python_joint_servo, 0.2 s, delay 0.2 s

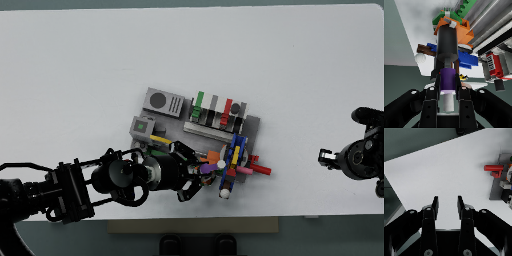R joints 137 -33 -78 101 3 35 -21, 311 -302 213, 4 -1 -100, 27 96 0, 35. L joints -81 31 14 -102 -80 14 7, 315 -3 159, 12 -70 -70, 99 16 1, 24. Camera 186 27 1243, 21 0 -98, -1 -100 0
right.servo_j([2.388, -0.570, -1.354, 1.771, 0.055, 0.606, -0.359])
right.gripper.move(0.035)
left.servo_j([-1.413, 0.548, 0.244, -1.774, -1.388, 0.249, 0.125])
left.gripper.move(0.024)

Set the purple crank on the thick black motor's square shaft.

right.gripper.move(0.036)
left.servo_j([-1.396, 0.536, 0.252, -1.759, -1.375, 0.237, 0.122])
left.gripper.move(0.000)
